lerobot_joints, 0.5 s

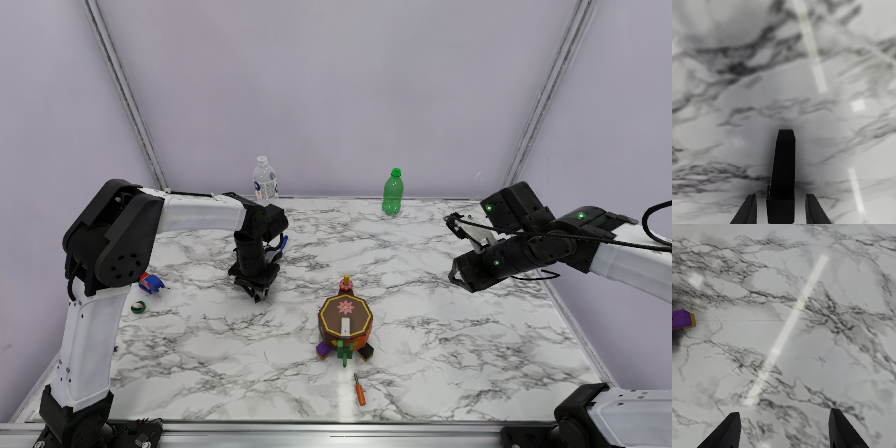R joints 30 66 56 -48 1 2, 254 -256 178, 47 24 -85, 47 -88 0, 48. L joints -33 123 89 -59 2 -13, 324 185 17, -5 1 -100, -33 -94 1, 31. Camera -174 1 659, 77 -1 -64, 0 -100 1
{"right_j1.pos": 30.3, "right_j2.pos": 66.2, "right_j3.pos": 56.1, "right_j4.pos": -48.4, "right_j5.pos": 1.2, "right_j6.pos": 2.0, "right_grip.pos": 51, "left_j1.pos": -33.0, "left_j2.pos": 123.2, "left_j3.pos": 88.9, "left_j4.pos": -58.9, "left_j5.pos": 2.0, "left_j6.pos": -13.3, "left_grip.pos": 33}

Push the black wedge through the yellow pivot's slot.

{"right_j1.pos": 30.3, "right_j2.pos": 66.2, "right_j3.pos": 56.1, "right_j4.pos": -48.4, "right_j5.pos": 1.2, "right_j6.pos": 2.0, "right_grip.pos": 51, "left_j1.pos": -33.2, "left_j2.pos": 123.1, "left_j3.pos": 89.0, "left_j4.pos": -58.9, "left_j5.pos": 1.8, "left_j6.pos": -13.5, "left_grip.pos": 6}
